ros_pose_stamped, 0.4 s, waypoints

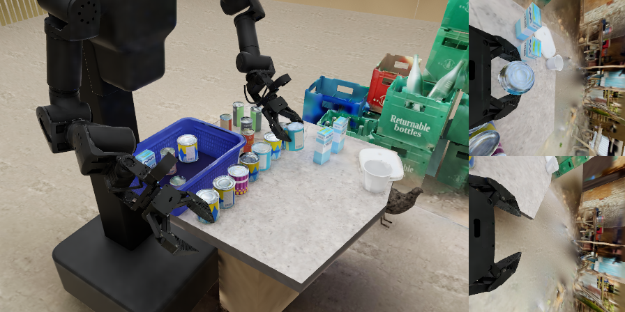R 491 -331 202, 80 22 -56, 26 -97 0, 95. L 409 298 121, 78 -15 -60, -19 -98 1, 72. Camera 873 -823 865, -45 69 -57, 84 55 0
right_pose: {position: {x: 0.4910, y: -0.3311, z: 0.2018}, orientation: {x: -0.875, y: -0.117, z: -0.466, w: 0.061}}
right_gripper: {position: 0.0946}
left_pose: {position: {x: 0.4094, y: 0.2978, z: 0.1206}, orientation: {x: 0.892, y: -0.082, z: 0.442, w: 0.046}}
left_gripper: {position: 0.0720}

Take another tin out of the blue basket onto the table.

left_pose: {position: {x: 0.4250, y: 0.3120, z: 0.0839}, orientation: {x: 0.917, y: -0.083, z: 0.388, w: 0.037}}
left_gripper: {position: 0.0311}
